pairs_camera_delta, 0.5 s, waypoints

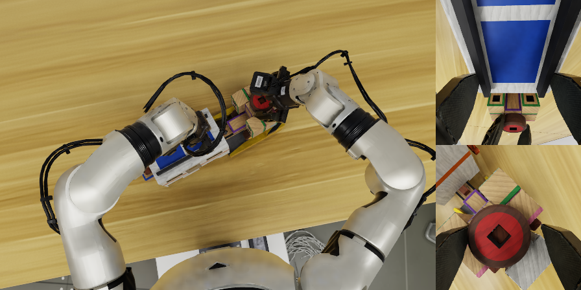R 93 -97 762, -42 -1 91, 27 -95 11, 68. L -32 -25 742, 21 8 97, -48 -86 17, 64. Camera 894, 0 -20 -98

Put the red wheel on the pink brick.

R: position x=-1 y=+2 z=-1 rotation rx=-1.0 ry=-0.1 rz=-0.4 grip=+4 | L: position x=+0 y=+0 z=+1 rotation rx=-0.4 ry=+0.2 rz=-0.2 grip=-41
